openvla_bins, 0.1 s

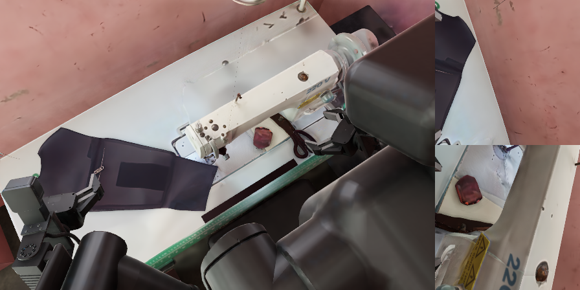R 261 -44 853, -63 -23 75, 57 -79 23, 92. L -316 71 674, -17 -60 78, 98 -18 7, 107. Camera 939, 0 -29 -96

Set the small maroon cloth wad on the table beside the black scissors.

116 135 134 129 129 129 204 128 128 128 128 128 128 255
